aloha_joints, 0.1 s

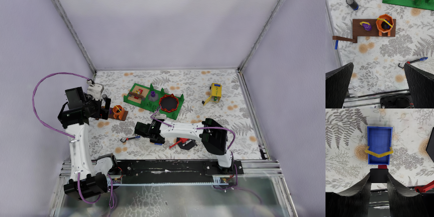R joints 73 115 90 -60 23 80, 148 56 79, 40 -4 -91, -13 -99 -1, 27. L joints 16 58 70 -60 15 24, 240 343 264, 70 -7 -71, -20 -97 -11, 88. Camera -170 14 965, 51 2 -86, 0 -100 -2
[0.275, 1.012, 1.218, -1.050, 0.267, 0.415, 0.99, 1.265, 2.006, 1.566, -1.051, 0.401, 1.389, 0.31]

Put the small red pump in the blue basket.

[0.298, 1.005, 1.167, -0.969, 0.306, 0.332, 1.00, 1.270, 2.021, 1.533, -1.013, 0.477, 1.397, 0.00]
